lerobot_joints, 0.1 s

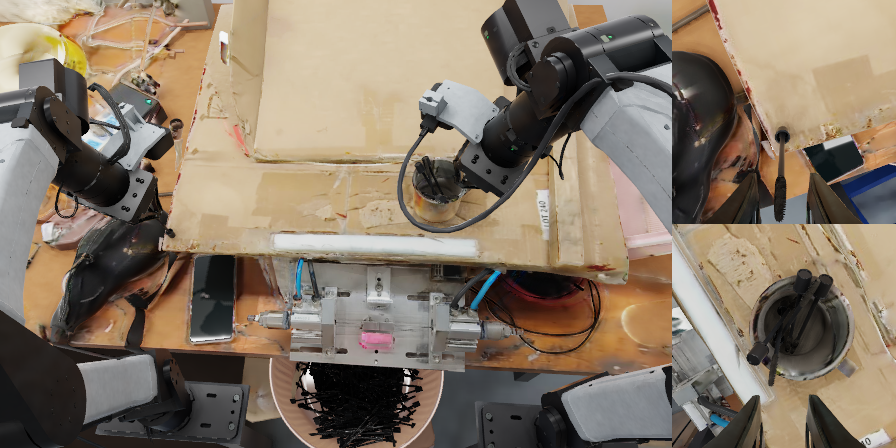R joints 23 85 89 -76 -8 -37, 275 -123 284, 22 25 -94, 87 -48 8, 23. L joints 16 73 67 -72 9 34, 242 311 222, 23 -10 -97, -33 -94 2, 25. Camera -81 -4 778, 48 7 -87, 7 -100 -4
{"right_j1.pos": 23.1, "right_j2.pos": 84.9, "right_j3.pos": 88.6, "right_j4.pos": -75.9, "right_j5.pos": -8.5, "right_j6.pos": -37.2, "right_grip.pos": 24, "left_j1.pos": 15.7, "left_j2.pos": 73.4, "left_j3.pos": 66.7, "left_j4.pos": -71.7, "left_j5.pos": 9.2, "left_j6.pos": 34.2, "left_grip.pos": 26}

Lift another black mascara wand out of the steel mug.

{"right_j1.pos": 32.5, "right_j2.pos": 82.8, "right_j3.pos": 83.5, "right_j4.pos": -71.1, "right_j5.pos": 5.6, "right_j6.pos": -27.8, "right_grip.pos": 24, "left_j1.pos": 16.0, "left_j2.pos": 71.4, "left_j3.pos": 68.4, "left_j4.pos": -72.2, "left_j5.pos": 9.3, "left_j6.pos": 34.4, "left_grip.pos": 27}
